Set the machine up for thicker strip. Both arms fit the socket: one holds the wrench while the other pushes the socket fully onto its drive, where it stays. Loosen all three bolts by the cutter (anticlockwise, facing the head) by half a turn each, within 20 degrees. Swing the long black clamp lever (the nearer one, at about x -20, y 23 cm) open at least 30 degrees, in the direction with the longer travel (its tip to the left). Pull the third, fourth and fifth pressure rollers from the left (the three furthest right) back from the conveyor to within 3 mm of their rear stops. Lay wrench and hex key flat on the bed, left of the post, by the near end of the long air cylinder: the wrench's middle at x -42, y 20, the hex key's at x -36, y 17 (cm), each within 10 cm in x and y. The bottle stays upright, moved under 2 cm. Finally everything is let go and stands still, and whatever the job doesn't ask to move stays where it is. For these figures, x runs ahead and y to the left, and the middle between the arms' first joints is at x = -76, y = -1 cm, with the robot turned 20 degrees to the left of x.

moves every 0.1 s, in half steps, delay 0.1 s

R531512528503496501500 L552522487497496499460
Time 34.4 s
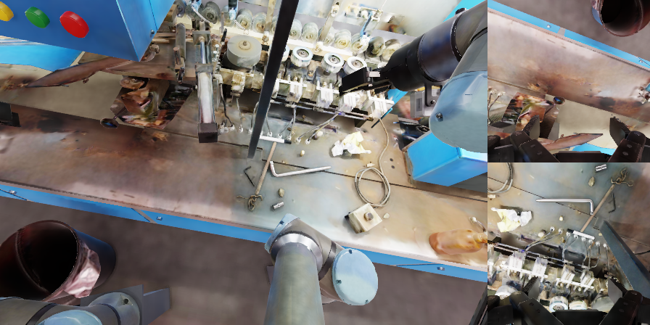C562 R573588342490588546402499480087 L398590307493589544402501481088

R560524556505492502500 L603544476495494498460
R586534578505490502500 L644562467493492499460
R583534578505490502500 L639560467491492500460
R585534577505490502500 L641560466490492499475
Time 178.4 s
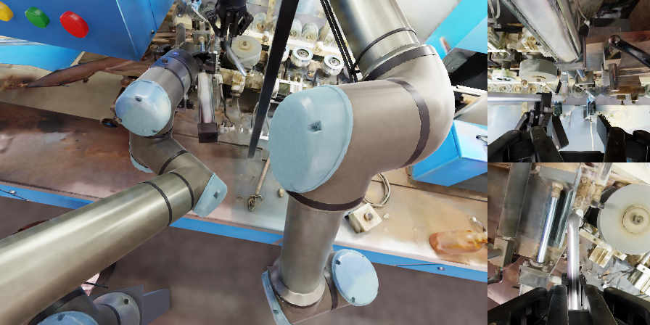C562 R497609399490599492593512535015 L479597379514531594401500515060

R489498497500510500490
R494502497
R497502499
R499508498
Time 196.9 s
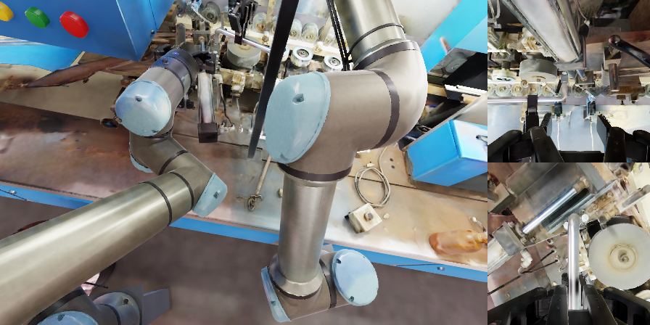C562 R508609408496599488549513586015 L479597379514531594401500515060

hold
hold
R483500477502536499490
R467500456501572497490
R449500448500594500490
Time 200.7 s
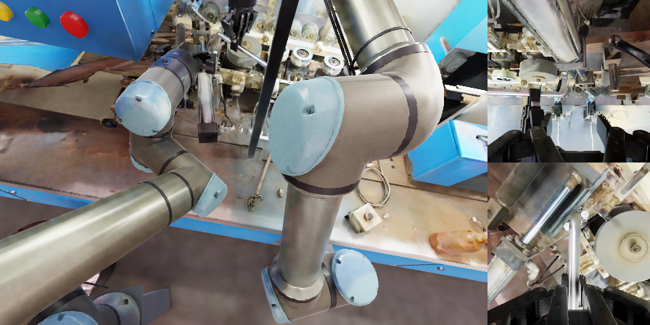C562 R506612405494599489563512577015 L479597379514531594401500515060

R516502530500456500490
R515502531500456500490
R514502529500456500490
R512502530498456501490
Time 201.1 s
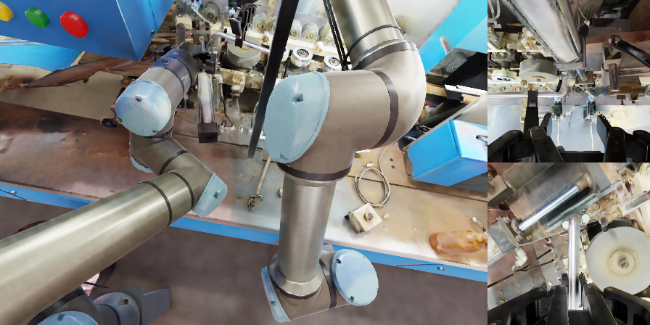C562 R509612410497599488540512591015 L479597379514531594401500515060

R508502519500472500490
R503502510500488500490
R496502489500518500490
R491500475500536500490
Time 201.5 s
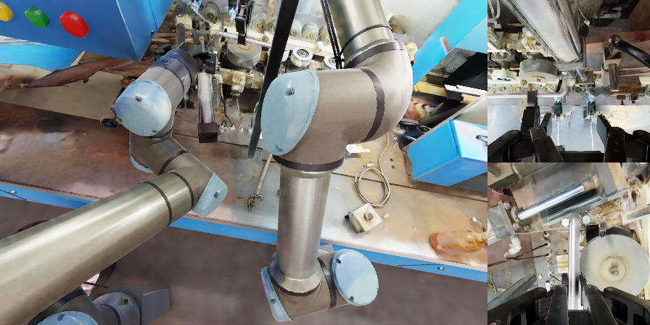C562 R510613413499599488526512596015 L479597379514531594401500515060

R484500466498548501490
R482500467500548500490
R486496478500530500490
R493496490500514500490
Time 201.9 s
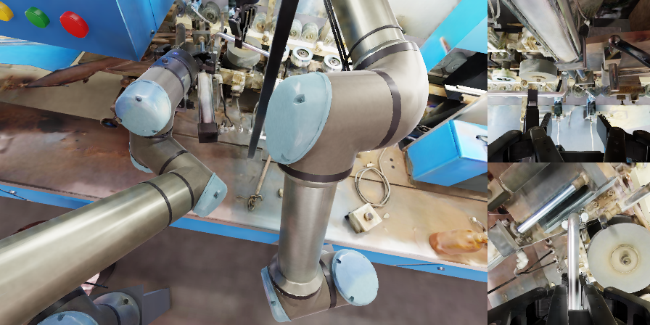C562 R508613408496599488550512585015 L479597379514531594401500515060

R499494503500496500490
R502496504500492500490
R502496504500492500490
R501494502
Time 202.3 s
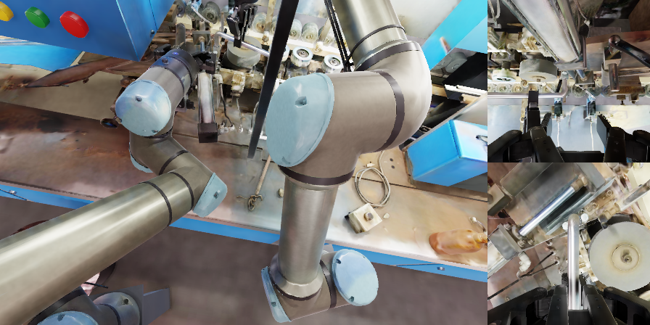C562 R508612408496599489551512585015 L479597379514531594401500515060

R500492500
R500492500
R500492500
R500492500
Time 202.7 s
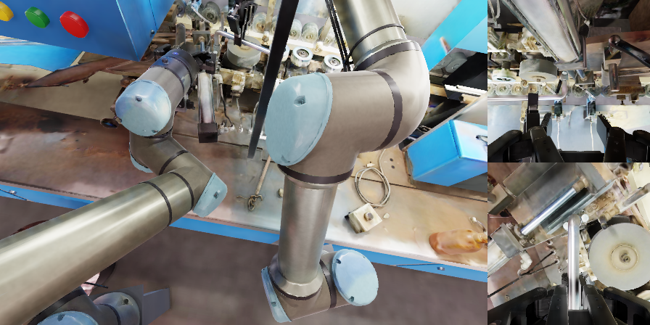C562 R508610408496599489550512586015 L479597379514531594401500515060

R500494500
hold
hold
hold
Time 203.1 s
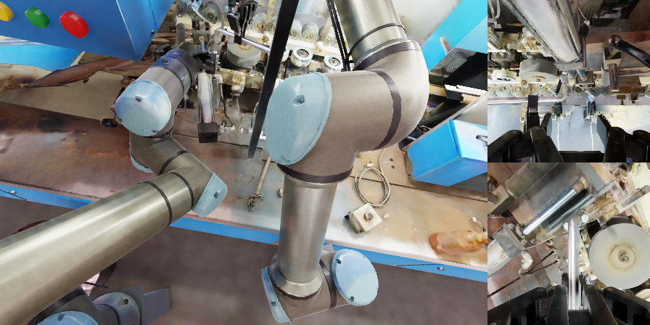C562 R508609408496599489550512586015 L479597379514531594401500515060

R500496500
R500490500
R500484500
R500482500
R500476500
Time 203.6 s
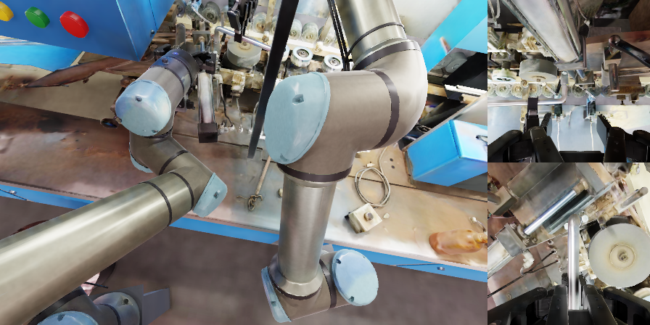C562 R508607408496599488550512586015 L479597379514531594401500515060

R500472500
R504470498
R508472498
R525478491500496500490
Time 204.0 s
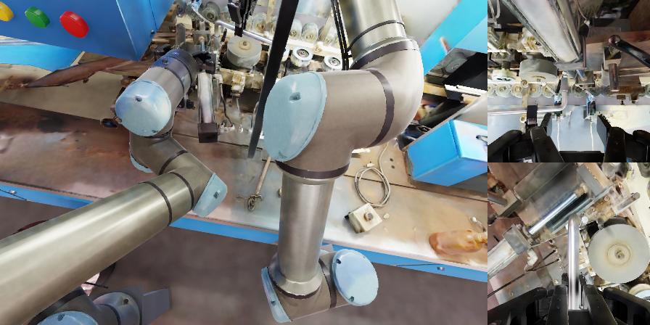C562 R508602408496599488550512586015 L479597379514531594401500515060

R539484488500492500490
R549488482500490500490
R548484483501492502490
R532490487
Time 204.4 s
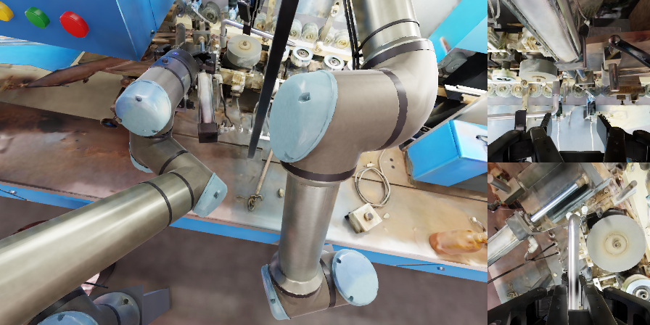C562 R514600405497599488546512588015 L479597379514531594401500515060

R515494494
hold
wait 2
R516474496500496500490 L500498450498500501500
R533450489 L499498398494500501500
